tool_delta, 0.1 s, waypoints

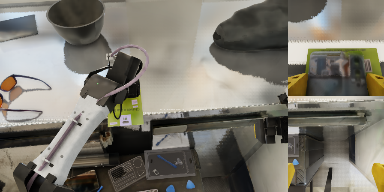R 361 542 286, -3 87 50, 100 0 6, 94. L -78 592 478, -5 71 70, 100 0 8, 67. Camera 865, 0 81 59, 100 0 0

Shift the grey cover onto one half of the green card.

R500500500 L495502516500499500498
